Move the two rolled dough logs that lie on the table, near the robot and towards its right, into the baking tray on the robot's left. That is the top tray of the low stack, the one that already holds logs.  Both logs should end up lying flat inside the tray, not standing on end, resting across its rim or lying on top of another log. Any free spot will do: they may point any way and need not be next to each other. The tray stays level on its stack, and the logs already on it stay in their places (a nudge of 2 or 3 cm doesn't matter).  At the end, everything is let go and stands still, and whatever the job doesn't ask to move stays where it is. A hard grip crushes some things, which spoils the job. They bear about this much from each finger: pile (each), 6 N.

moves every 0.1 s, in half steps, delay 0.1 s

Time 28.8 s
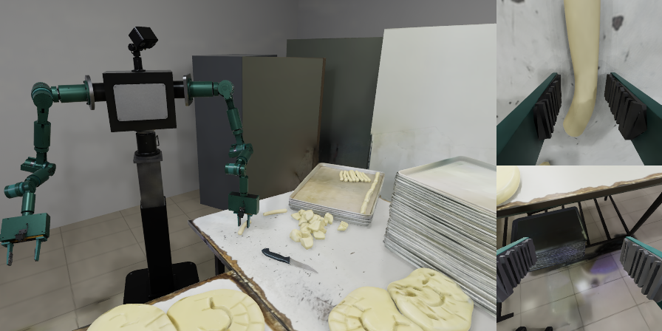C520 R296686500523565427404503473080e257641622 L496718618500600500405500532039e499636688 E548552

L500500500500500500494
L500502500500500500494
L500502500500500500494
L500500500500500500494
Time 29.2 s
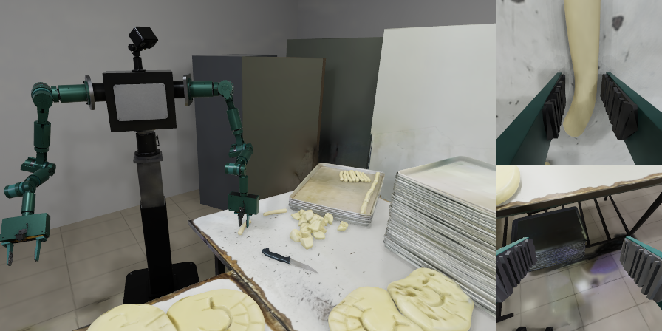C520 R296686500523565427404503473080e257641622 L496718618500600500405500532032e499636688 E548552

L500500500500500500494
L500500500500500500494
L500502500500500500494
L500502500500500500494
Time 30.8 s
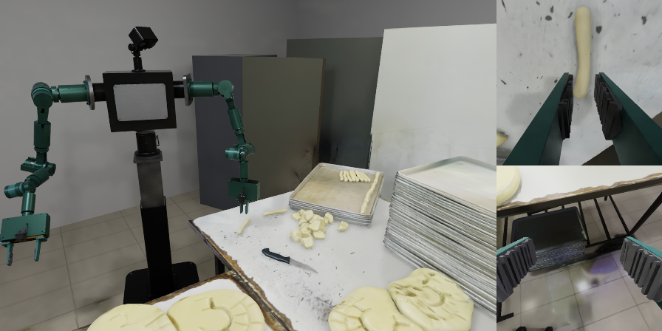C520 R296686500523565427404503473080e257641622 L496697619500600499406500533020e503635687 E548552

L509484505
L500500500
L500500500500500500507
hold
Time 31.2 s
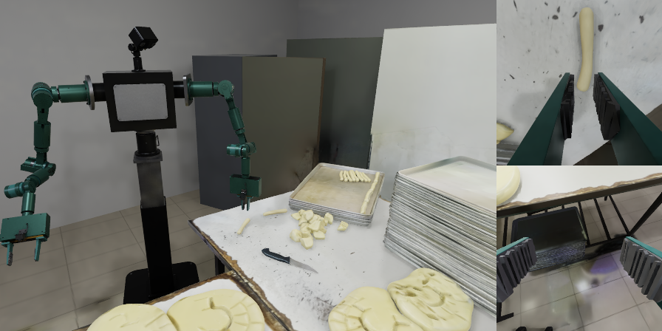C520 R296686500523565427404503473080e257641622 L498694620500600500406500533018e504634687 E548552

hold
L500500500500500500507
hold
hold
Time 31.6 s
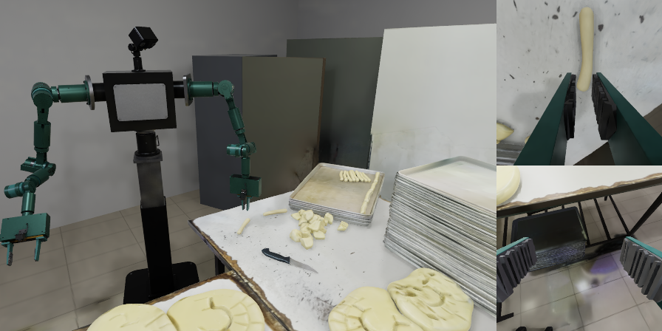C520 R296686500523565427404503473080e257641622 L498694620500600500406500533015e504634687 E548552

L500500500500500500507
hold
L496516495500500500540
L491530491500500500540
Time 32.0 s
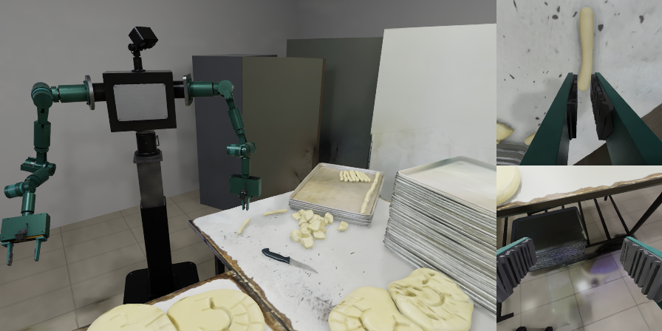C520 R296686500523565427404503473080e257641622 L498695620500600500405500533017e504635687 E548552

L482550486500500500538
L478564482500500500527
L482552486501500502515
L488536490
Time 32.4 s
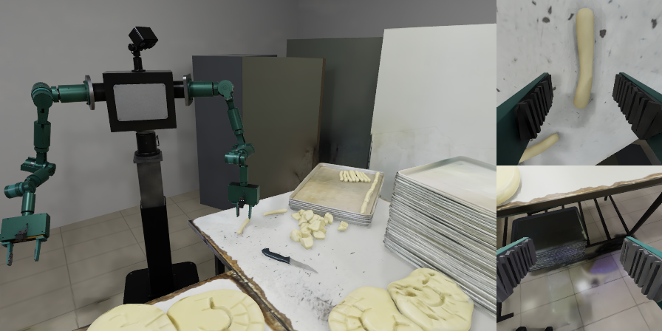C520 R296686500523565427404503473080e257641622 L495705617500600500405500532058e501635686 E548552

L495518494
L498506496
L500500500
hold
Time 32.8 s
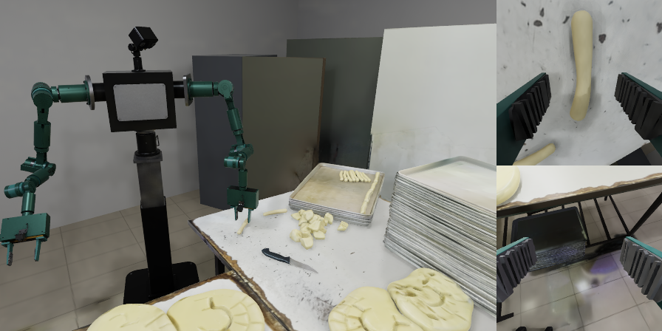C520 R296686500523565427404503473080e257641622 L494708616499600500405499532060e500636685 E548552

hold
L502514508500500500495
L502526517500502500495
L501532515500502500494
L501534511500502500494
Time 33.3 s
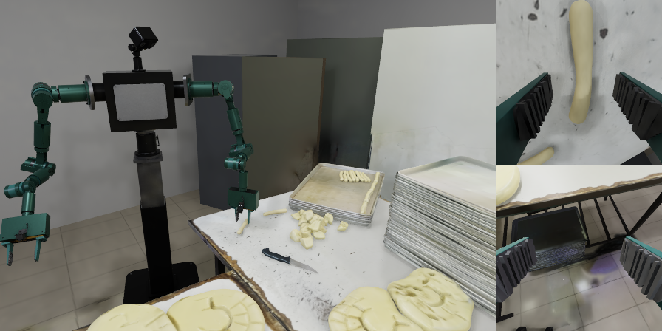C520 R296686500523565427404503473080e257641622 L495711618499600500405500533056e500636687 E548552

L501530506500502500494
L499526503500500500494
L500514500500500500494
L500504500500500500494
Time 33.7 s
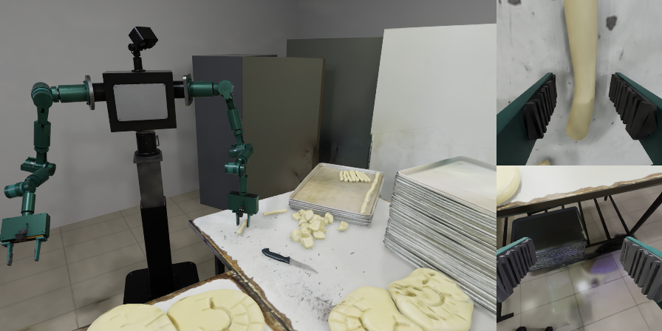C520 R296686500523565427404503473080e257641622 L495717619500600500406500533048e500636688 E548552

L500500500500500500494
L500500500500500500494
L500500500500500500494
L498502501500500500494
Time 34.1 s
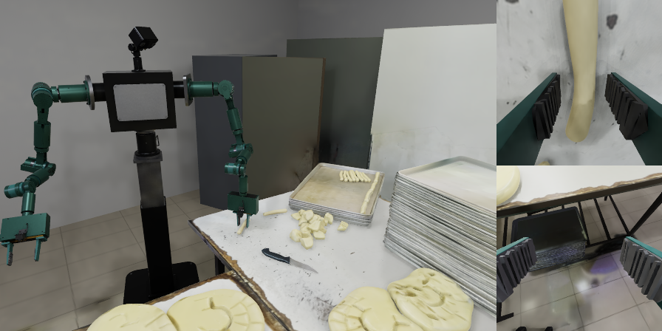C520 R296686500523565427404503473080e257641622 L495717619500600500406500533040e499636688 E548552

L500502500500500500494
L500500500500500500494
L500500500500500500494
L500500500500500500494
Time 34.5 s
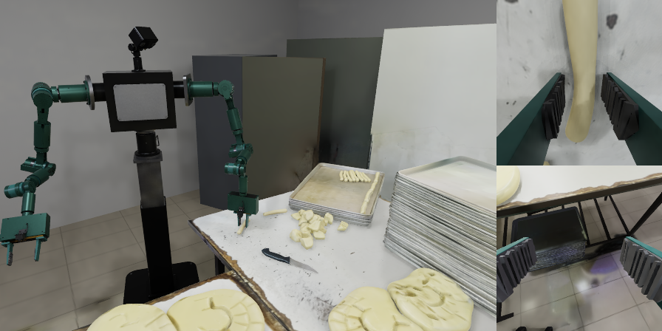C520 R296686500523565427404503473080e257641622 L495717619500600500406500533033e499636688 E548552

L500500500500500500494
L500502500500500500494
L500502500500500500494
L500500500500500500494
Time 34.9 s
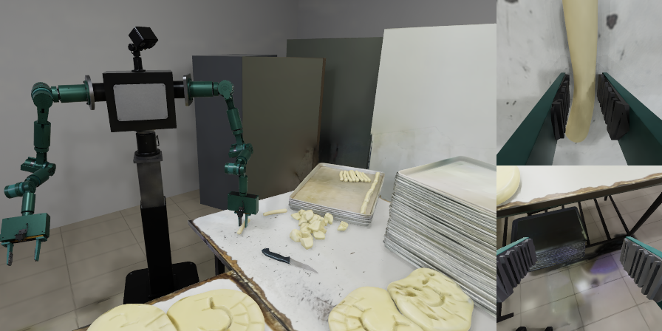C520 R296686500523565427404503473080e257641622 L495717619500600500406500533025e499636688 E548552

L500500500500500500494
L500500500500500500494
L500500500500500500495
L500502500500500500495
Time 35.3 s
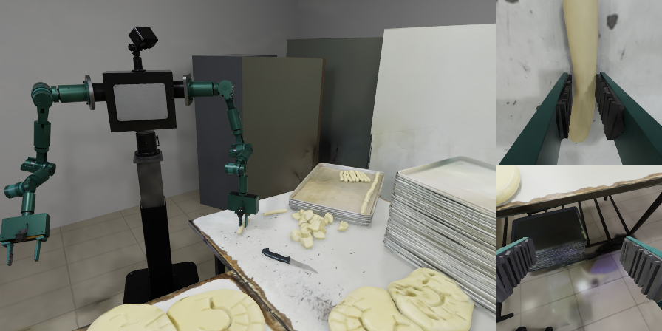C520 R296686500523565427404503473080e257641622 L495717619500600500406500533022e499636688 E548552

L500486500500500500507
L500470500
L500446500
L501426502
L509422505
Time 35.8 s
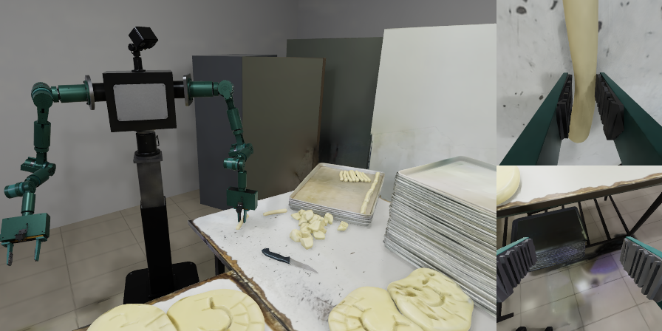C520 R296686500523565427404503473080e257641622 L493709619499600500406499534022e500636688 E548552

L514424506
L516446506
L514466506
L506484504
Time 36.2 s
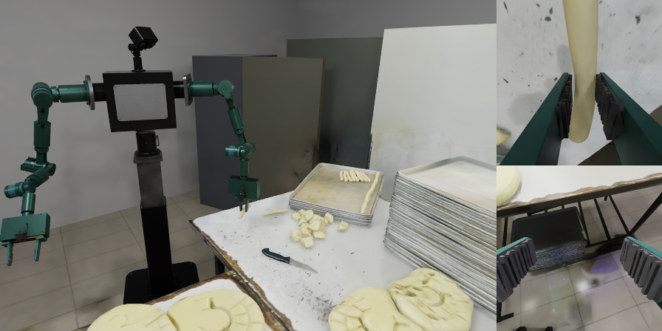C520 R296686500523565427404503473080e257641622 L496696620499600500406499534022e503635688 E548552

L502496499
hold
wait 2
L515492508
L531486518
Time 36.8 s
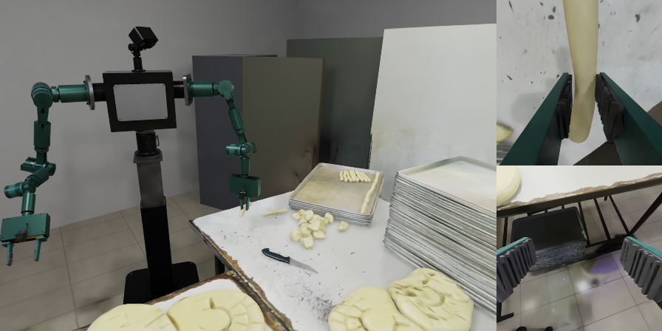C520 R296686500523565427404503473080e257641622 L497694621499600500406499534022e505634689 E548552

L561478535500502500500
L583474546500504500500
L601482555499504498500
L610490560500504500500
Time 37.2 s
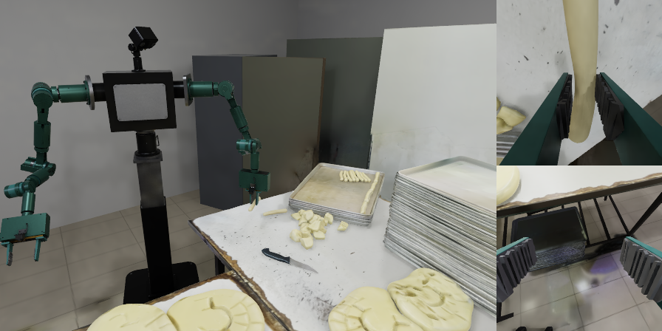C520 R296686501523565427404503473080e257641623 L511690628499600500407500536022e513630696 E548552

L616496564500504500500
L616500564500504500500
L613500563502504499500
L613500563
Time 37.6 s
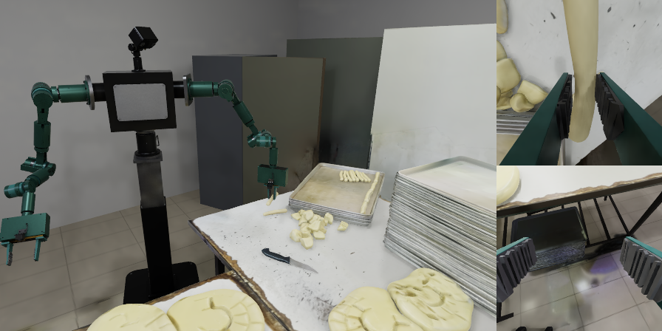C520 R296686501523565427404503473080e257641623 L535689641499600499408500540022e524620709 E548552

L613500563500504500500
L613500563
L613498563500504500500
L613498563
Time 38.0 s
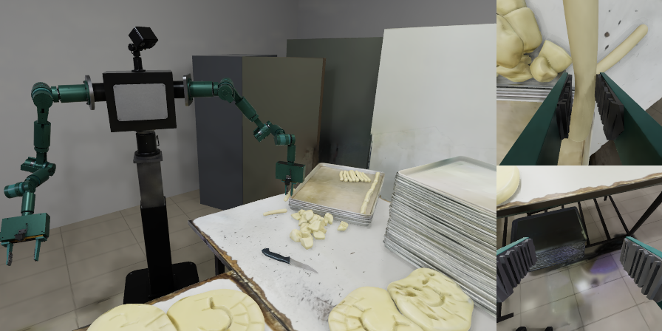C520 R296686501523565427404503473080e257641623 L559689654499600500410499543022e531610718 E548552

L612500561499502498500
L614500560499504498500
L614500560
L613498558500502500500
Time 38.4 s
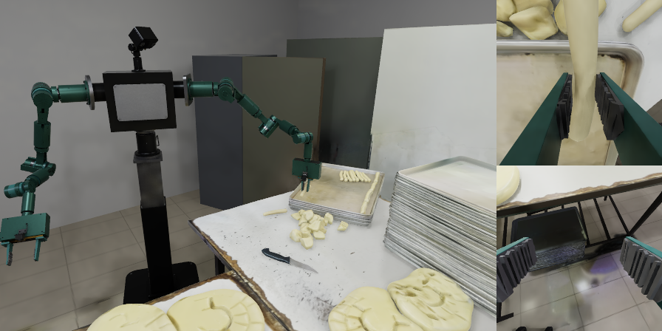C520 R296686501523565427404503473080e257641623 L583689668500600500411500546022e538603718 E548552

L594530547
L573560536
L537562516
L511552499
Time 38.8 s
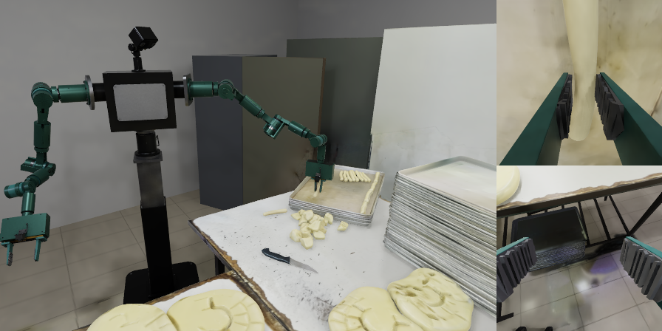C520 R296686500523565427404503473080e257641622 L601697678499600500411499546022e543601710 E548552

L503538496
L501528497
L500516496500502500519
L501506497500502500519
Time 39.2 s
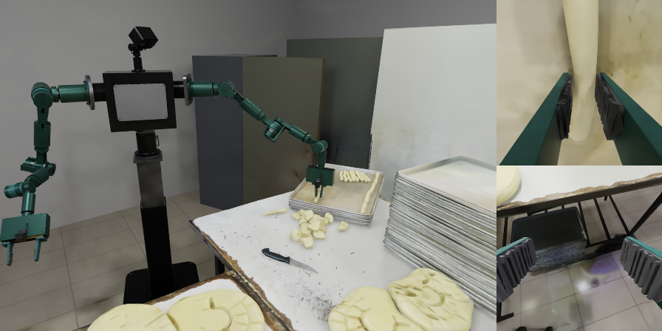C520 R296686500523565427404503473080e257641622 L602704678500600499411500546025e542604704 E548552

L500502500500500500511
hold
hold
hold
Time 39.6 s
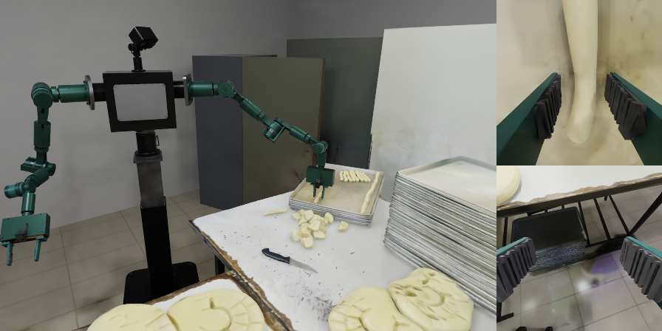C520 R296686500523565427404503473080e257641622 L602705677500600499412500547040e542604703 E548552

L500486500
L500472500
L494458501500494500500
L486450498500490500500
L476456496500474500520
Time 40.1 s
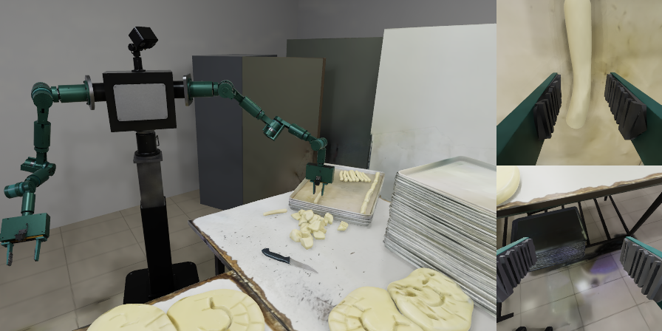C520 R296686500523565427404503473080e257641622 L601698677500600500410500544040e542602708 E548552

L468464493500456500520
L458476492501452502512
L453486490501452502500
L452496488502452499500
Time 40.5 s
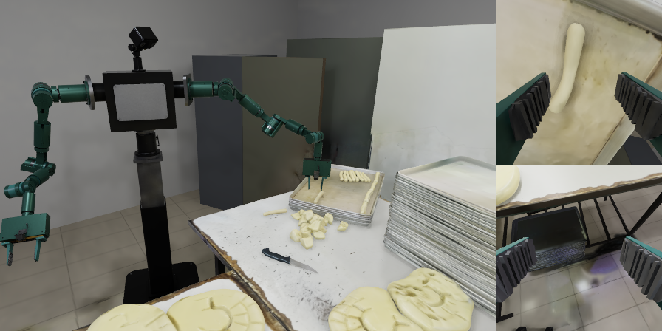C520 R296686500523565427404503473080e257641622 L594690674500600499401500514060e540601716 E548552

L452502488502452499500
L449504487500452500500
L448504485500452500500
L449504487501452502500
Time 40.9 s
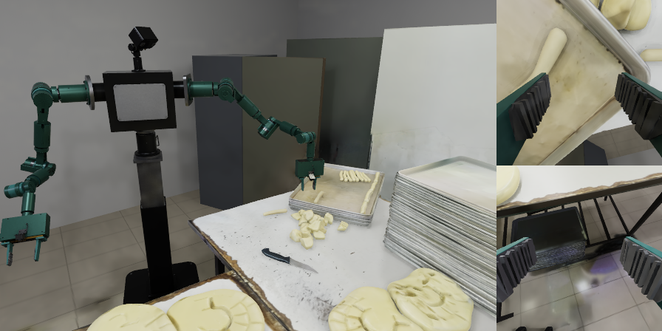C520 R296686500523565427404503473080e257641622 L584690671501600499403500476060e534606720 E548552

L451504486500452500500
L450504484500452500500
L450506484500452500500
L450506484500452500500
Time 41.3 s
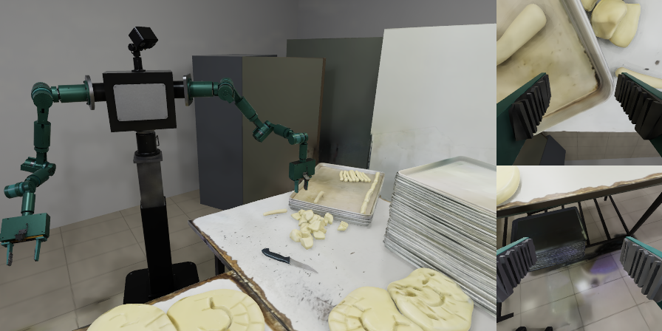C520 R296686500523565427404503473080e257641622 L574691668500600500418500442060e528613721 E548552

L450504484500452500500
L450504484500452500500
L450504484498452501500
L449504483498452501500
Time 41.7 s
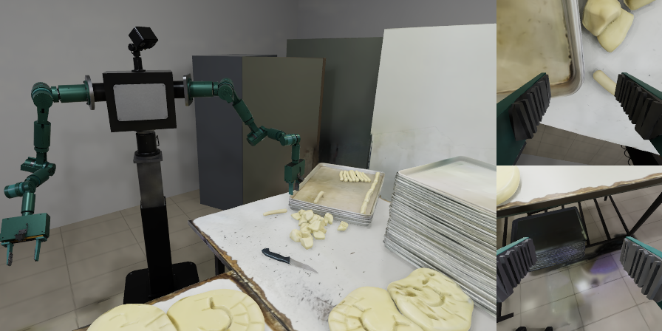C520 R296686500523565427404503473080e257641622 L563691665501600500445500416060e520620719 E548552

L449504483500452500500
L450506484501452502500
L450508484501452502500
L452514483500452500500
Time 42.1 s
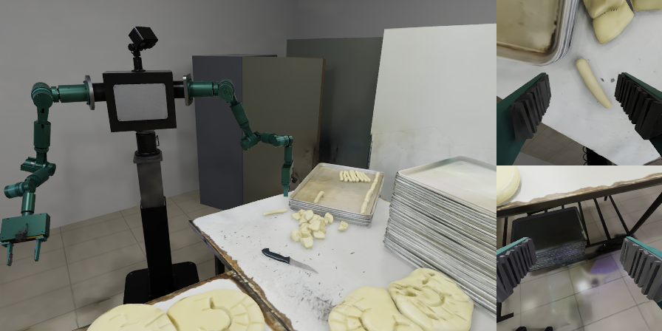C520 R296686500523565427404503473080e257641622 L553692662500600500479500402060e510628715 E548552

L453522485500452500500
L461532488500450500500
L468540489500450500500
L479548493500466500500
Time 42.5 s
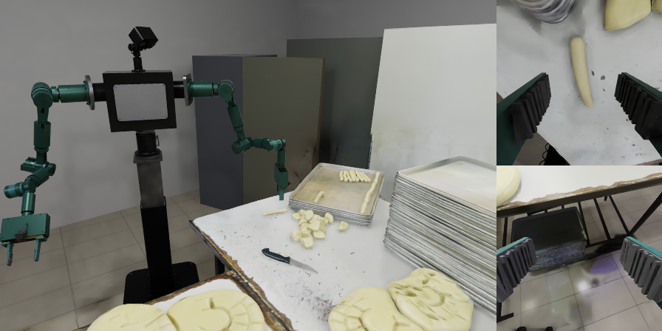C520 R296686500523565427404503473080e257641622 L544697659501600500517500401060e499634710 E548552

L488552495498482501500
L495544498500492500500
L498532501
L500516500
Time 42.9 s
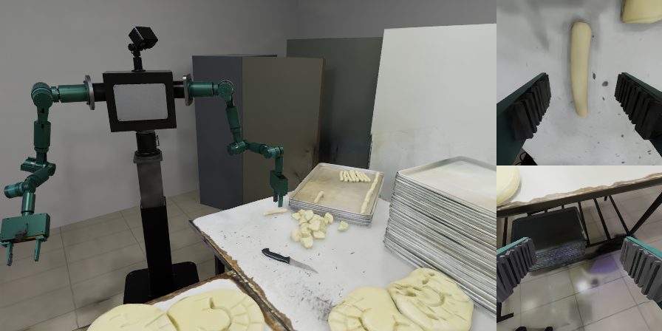C520 R296686500523565427404503473080e257641622 L542707658500600500530500404060e494636708 E548552

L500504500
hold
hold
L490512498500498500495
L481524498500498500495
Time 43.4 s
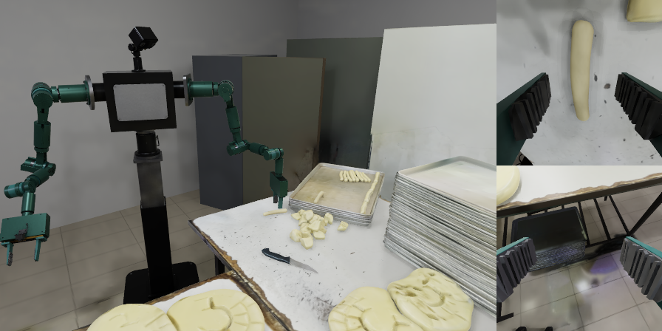C520 R296686500523565427404503473080e257641622 L542709658500600500530500405059e493637708 E548552

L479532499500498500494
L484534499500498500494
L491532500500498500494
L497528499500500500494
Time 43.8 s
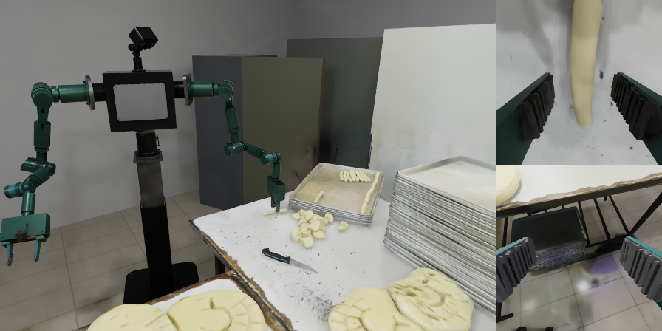C520 R296686500523565427404503473080e257641622 L539715658501600500531500405052e490638707 E548552

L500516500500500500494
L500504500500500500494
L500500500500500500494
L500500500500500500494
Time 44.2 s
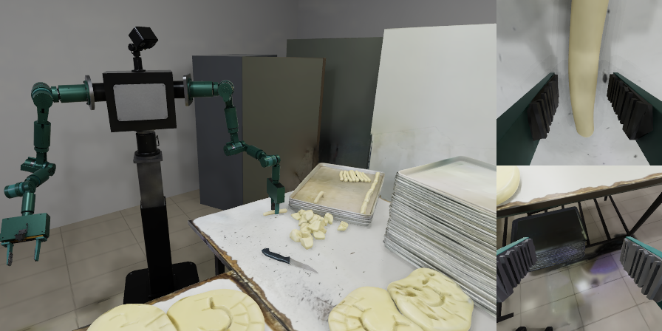C520 R296686500523565427404503473080e257641622 L539718658501600500532500405044e489638707 E548552

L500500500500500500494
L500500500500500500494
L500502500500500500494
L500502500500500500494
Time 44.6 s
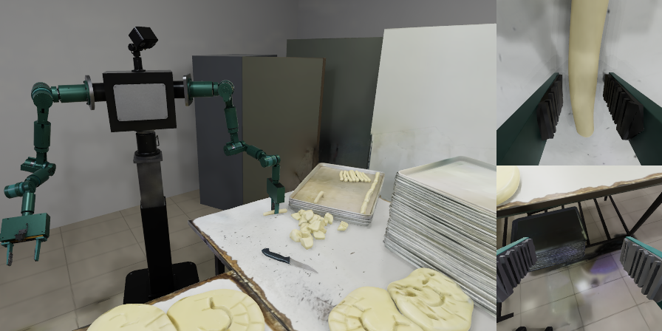C520 R296686500523565427404503473080e257641622 L539718658501600500532500405037e489638707 E548552

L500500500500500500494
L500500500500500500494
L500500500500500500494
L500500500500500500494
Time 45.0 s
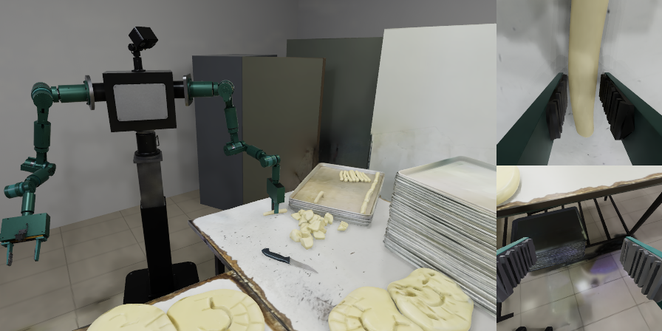C520 R296686500523565427404503473080e257641622 L539718658501600500532500405029e489638707 E548552

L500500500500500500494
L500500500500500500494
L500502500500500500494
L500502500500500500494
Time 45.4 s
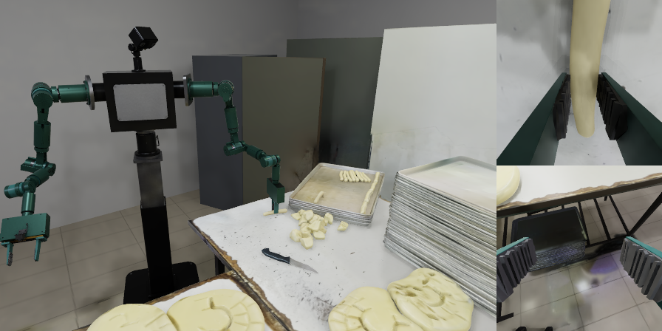C520 R296686500523565427404503473080e257641622 L538718658501600500532500405024e489638707 E548552

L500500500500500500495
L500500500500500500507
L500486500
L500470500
